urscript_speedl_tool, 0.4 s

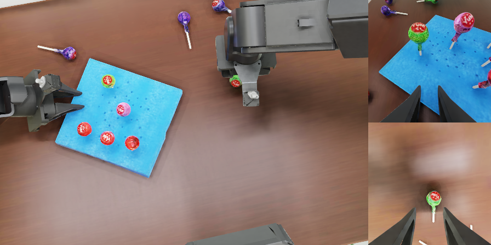R 109 999 344, 2 100 -10, -100 1 -6, 38. L -207 1024 294, 80 58 17, 20 1 -98, 24. Camera 1055, 0 97 24, 100 0 0

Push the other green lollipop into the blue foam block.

speedl(in_tool([-0.003, 0.011, 0.075, 0.01, -0.02, -0.01]), a=5) # right
rq_move(155) # right
speedl(in_tool([-0.001, 0.000, -0.001, 0.00, 0.00, 0.00]), a=5) # left
rq_move(194) # left
